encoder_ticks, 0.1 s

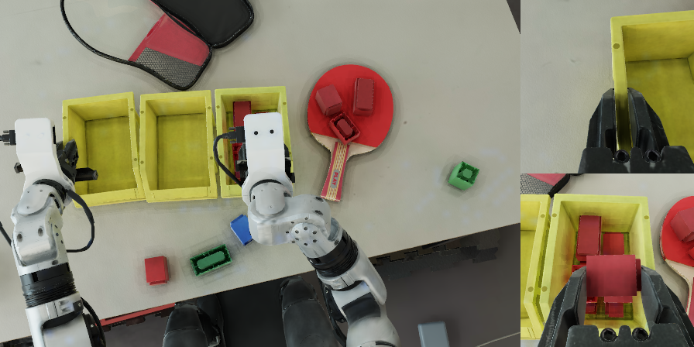R joints -42 -16 11 -8 80 60 -79, 380 -105 116, 78 -13 -61, -15 -99 1, 42. L joints -53 27 0 39 -13 47 -15, 468 200 72, 79 -11 -60, -14 -99 0, 11. Camera 145 -45 838, 26 -6 -96, -23 -97 0
1564,1871,2177,1955,2956,2729,1147,42,1441,2351,2049,2493,1895,2585,1877,11

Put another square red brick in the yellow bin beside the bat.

1588,1864,2186,1951,2929,2712,1175,0,1441,2351,2049,2493,1895,2585,1877,0
